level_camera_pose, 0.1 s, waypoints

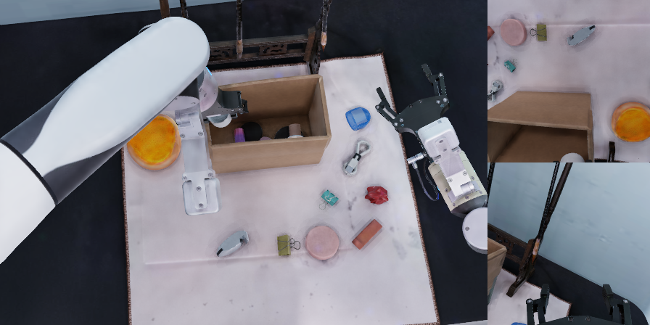R 254 853 445, -35 3 94, 86 -38 33, 69. L -37 817 380, 17 96 22, -98 19 -8, 35. Camera 999, 0 94 35, 100 0 0
R564713361465503594586462533069 L491704345517596522402519492035

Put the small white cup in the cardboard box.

L505707353523594524403525493000
